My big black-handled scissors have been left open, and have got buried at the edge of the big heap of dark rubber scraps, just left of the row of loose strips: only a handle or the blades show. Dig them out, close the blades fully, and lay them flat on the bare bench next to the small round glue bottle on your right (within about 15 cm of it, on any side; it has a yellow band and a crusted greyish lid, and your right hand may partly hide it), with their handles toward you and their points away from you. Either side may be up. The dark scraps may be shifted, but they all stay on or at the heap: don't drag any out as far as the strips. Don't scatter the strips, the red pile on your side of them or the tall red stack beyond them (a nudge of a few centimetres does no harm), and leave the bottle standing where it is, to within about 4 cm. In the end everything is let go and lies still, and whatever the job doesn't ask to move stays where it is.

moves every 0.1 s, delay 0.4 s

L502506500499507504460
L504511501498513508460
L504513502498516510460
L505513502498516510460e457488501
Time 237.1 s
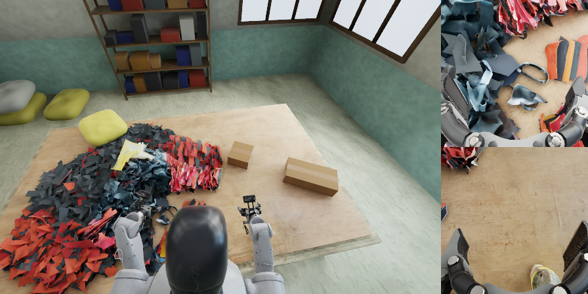C548 R549779379489557582599500513121e559774256 L405774381524556579596500471121e416770265

L505514502498516510460e453484500
L504517499496517511460
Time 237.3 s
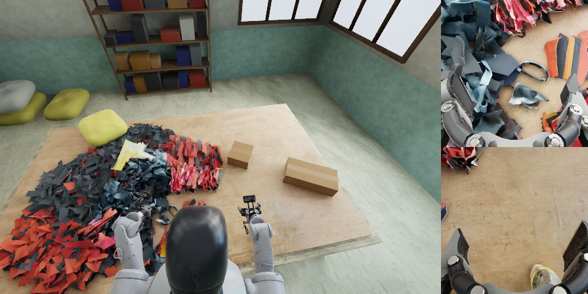C548 R549779379489557582599500513121e559774256 L406775381527557577594503465100e414770265

L505516499496516510474
L504513502498516510488e467482510
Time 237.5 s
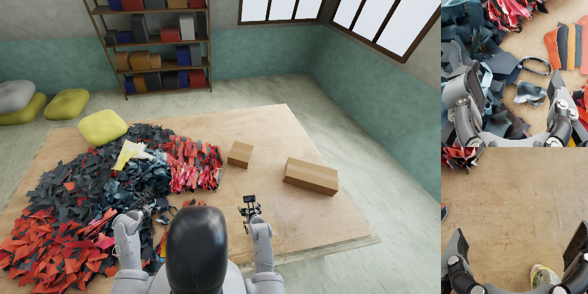C548 R549779379489557582599500513121e559774256 L407778382532560573589509454071e408769266

L505514502498516510500e464478510
L503516500497517511500
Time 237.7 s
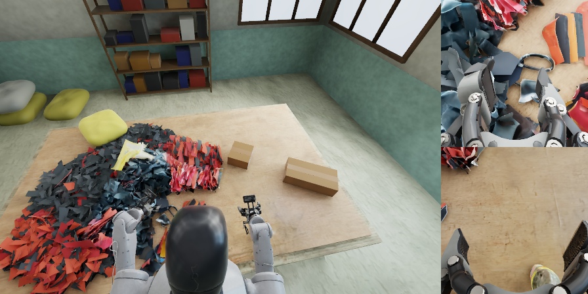C548 R549779379489557582599500513121e559774256 L408781382535564568582514444042e399766266

L504515501497517510500
L504513502498516510500e473476517
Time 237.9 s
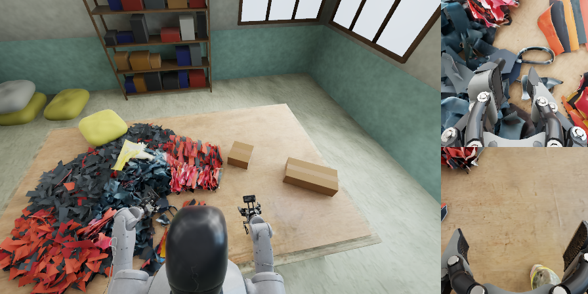C548 R549779379489557582599500513121e559774256 L409783382539568563574518435024e393763268

L504512502498516510500e464465517
L501515500497516512500
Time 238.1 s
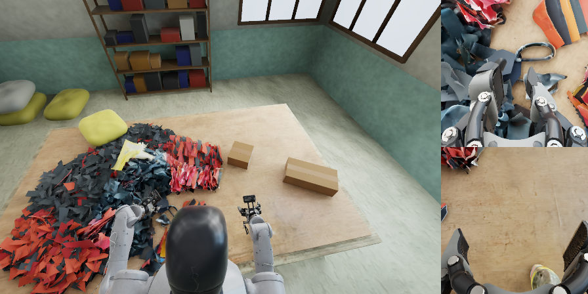C548 R549779379489557582599500513121e559774256 L410786382541572557564522426023e387759270

L501515501498516512500
L503514501498517511500e477460526
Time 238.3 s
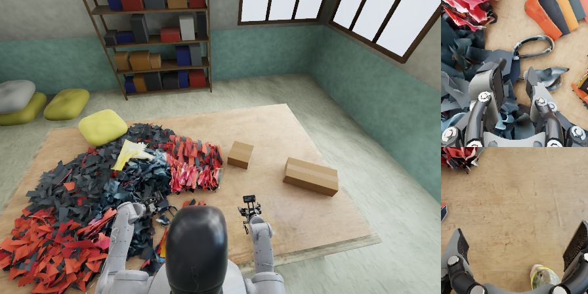C548 R549779379489557582599500513121e559774256 L411789382542575550553525419023e383755274

L502514500497517511500e482459529
L500514501498516511500
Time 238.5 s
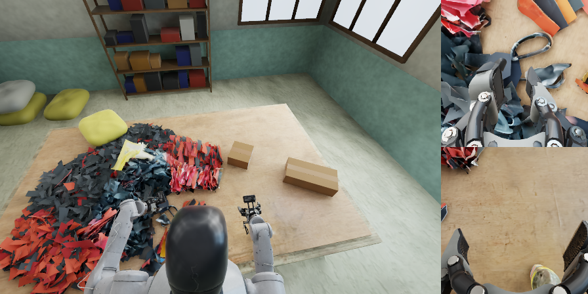C548 R549779379489557582599500513121e559774256 L412792382543579544541527413023e376749277

L502514502498516511500
L502514502498516511500
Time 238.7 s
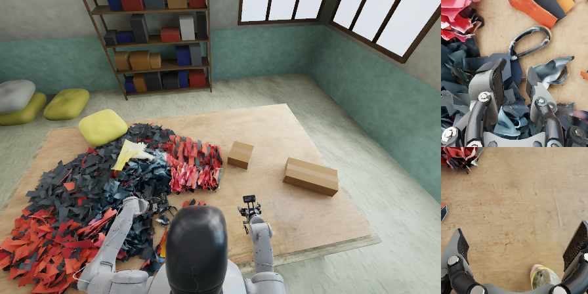C548 R549779379489557582599500513121e559774256 L413794383542582540532528410023e372744280

L501512502498516511500
L501512502498516511500
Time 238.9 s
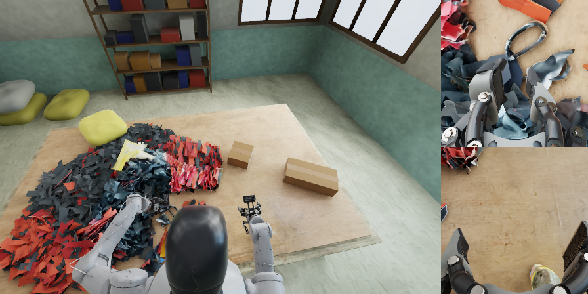C548 R549779379489557582599500513121e559774256 L413797382540585533519528406023e368736286

L501512503498517511500
L503512502498517511500
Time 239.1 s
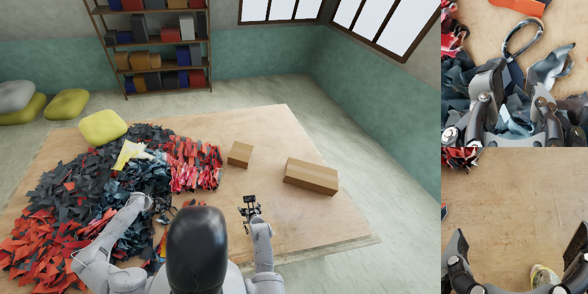C548 R549779379489557582599500513121e559774256 L415801383537589526503527404023e367729293

L502512503498516511500
L503512503498516511500
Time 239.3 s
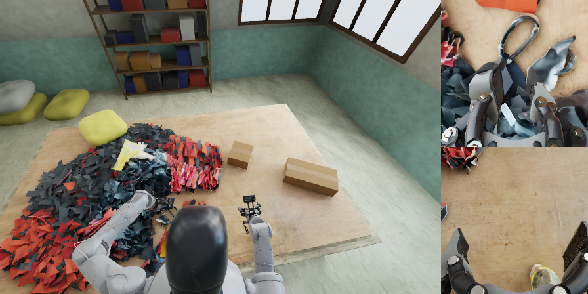C548 R549779379489557582599500513121e559774256 L415803383533592521490525404023e368724299

L503513502498516511500
L503513502498517510500
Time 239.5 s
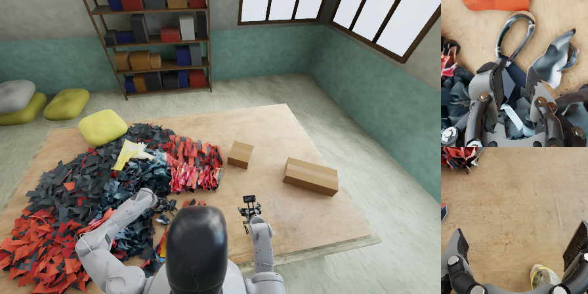C548 R549779379489557582599500513121e559774256 L416806383530594516480523405023e370720304

L503512502498515509500
L502510502499512508500e520488519
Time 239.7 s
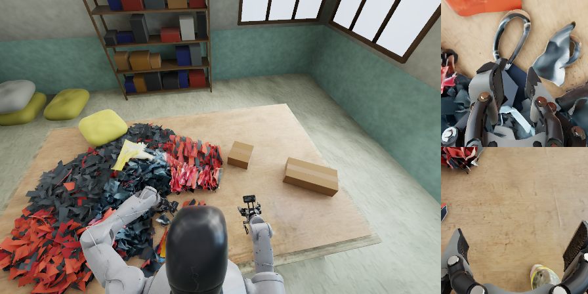C548 R549779379489557582599500513121e559774256 L416809383523597511464519408023e374716310

L502508501499510507500e518486517
L498503501499506505500
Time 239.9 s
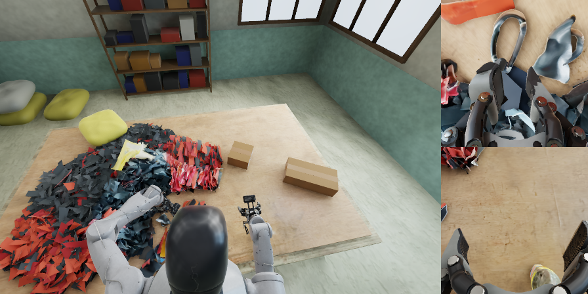C548 R549779379489557582599500513121e559774256 L417811384518598508455515412023e377715314

L499503502500505504500
L500505502499507504500
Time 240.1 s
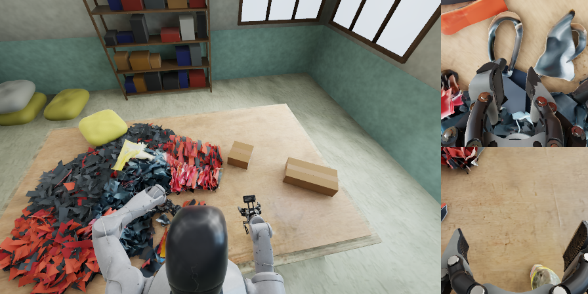C548 R549779379489557582599500513121e559774256 L418814384512599504443510418023e381714319

L503506501499509504500e518490513
L501506502499508505500e519488513
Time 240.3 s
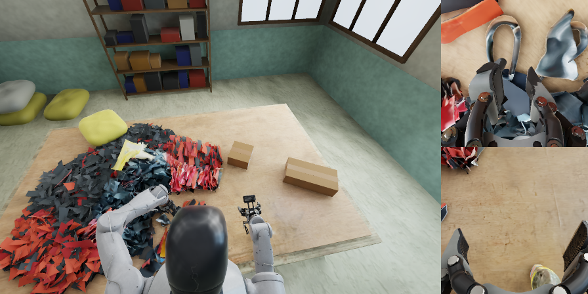C548 R549779379489557582599500513121e559774256 L418815384508600502438507422023e384711322

L498503501499505505500
L499501501
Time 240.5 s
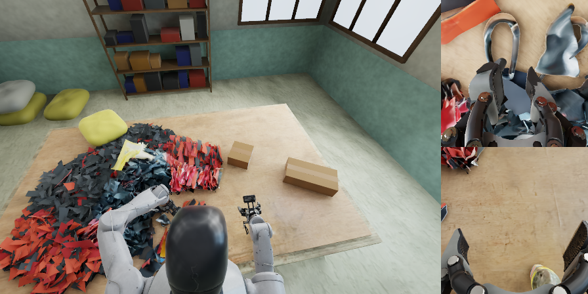C548 R549779379489557582599500513121e559774256 L418816384506600501435505424023e386711323

hold
hold
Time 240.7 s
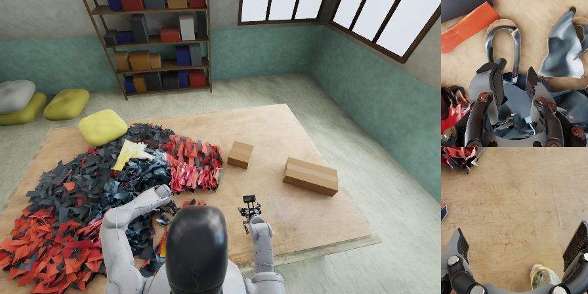C548 R549779379489557582599500513121e559774256 L419817384504600501431504427023e389710325

hold
hold
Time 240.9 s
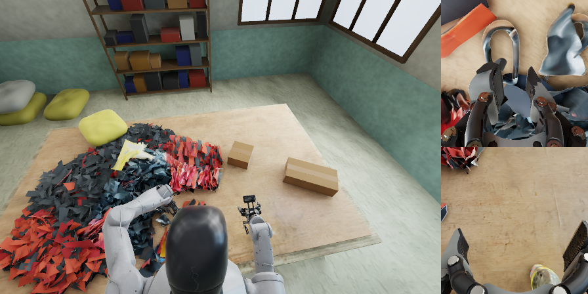C548 R549779379489557582599500513121e559774256 L419818384501600499428500430023e392708327

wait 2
L499503500
L499505499
L500508497
L501509496
L501509496e506496504
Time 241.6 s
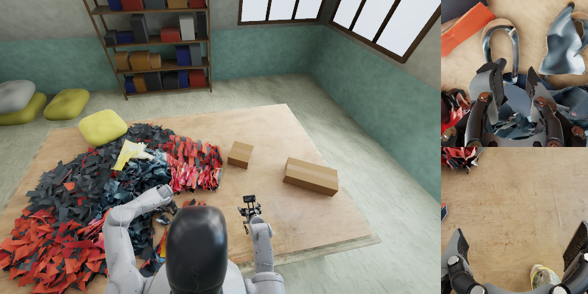C548 R549779379489557582599500513121e559774256 L419818385500600500428500430023e392708327

L501506497e507492505
L498504500
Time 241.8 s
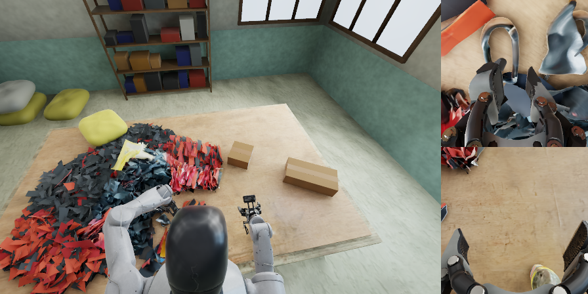C548 R549779379489557582599500513121e559774256 L418819385500600500428500430023e392709327

L499505501
L500507500
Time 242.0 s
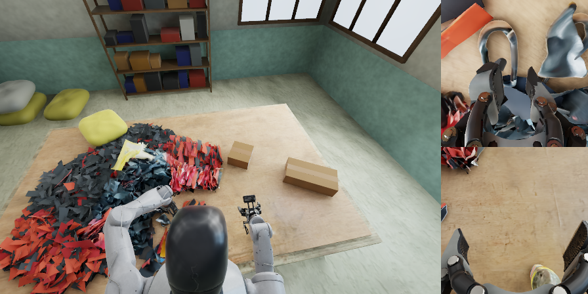C548 R549779379489557582599500513121e559774256 L419821384500600500428500430023e393709328

L500509498
L501509498e507499503
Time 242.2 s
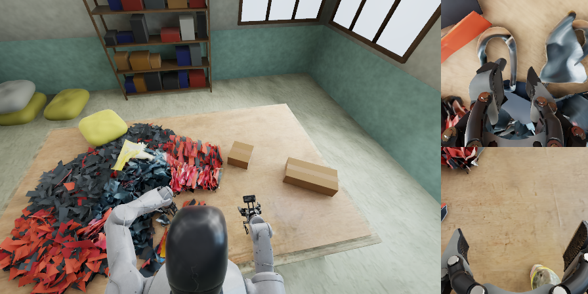C548 R549779379489557582599500513121e559774256 L419822383500600500428500430023e394708329

L501509498e508498504
L499507500
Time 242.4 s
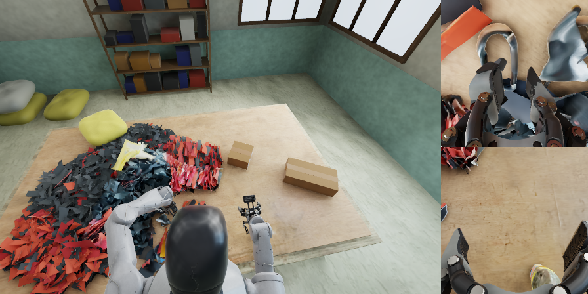C548 R549779379489557582599500513121e559774256 L418822384500600500428500430023e395708329

L499504501
L501505498
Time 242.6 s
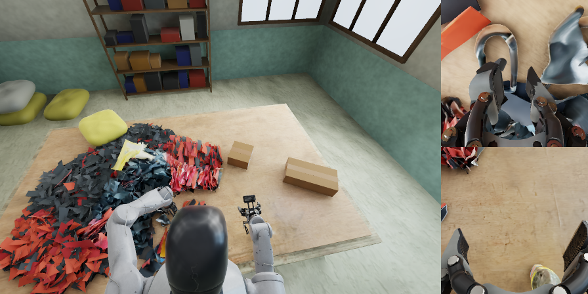C548 R549779379489557582599500513121e559774256 L419824384500600500428500430023e396709329

L501506497
L501507498
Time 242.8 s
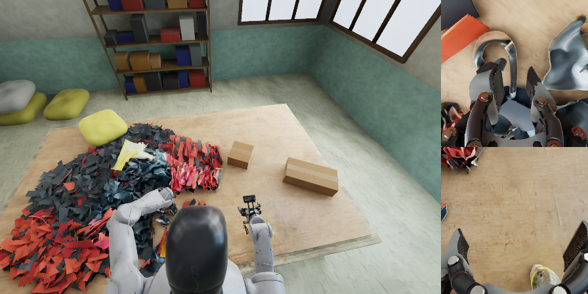C548 R549779379489557582599500513121e559774256 L419825384500600500428500430023e398709330

L501507499e507499503
L501507498e507499503
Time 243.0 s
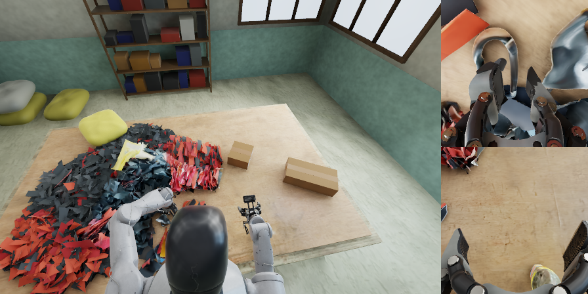C548 R549779379489557582599500513121e559774256 L418826384500600500428500430023e398709330

L500505499
L501505500
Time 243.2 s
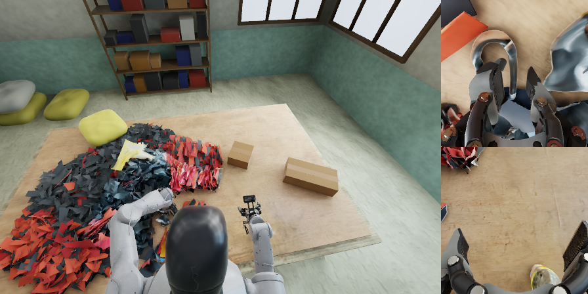C548 R549779379489557582599500513121e559774256 L418827384500600500428500430023e398710330

L501506498
L500500500
